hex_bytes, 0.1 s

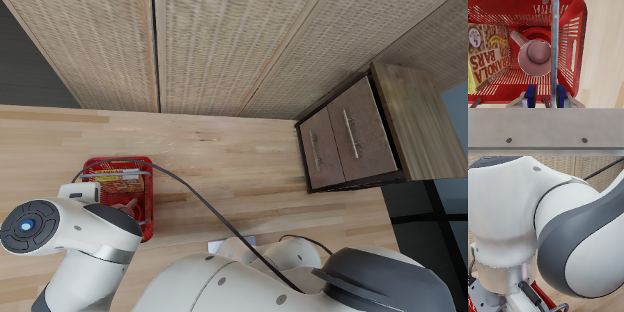R -180 657 -5, 0 100 0, 13 0 -99, 28. Camera 868, 28 91 31, 96 -30 0

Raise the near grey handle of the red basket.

8037DB7D5800800800A77
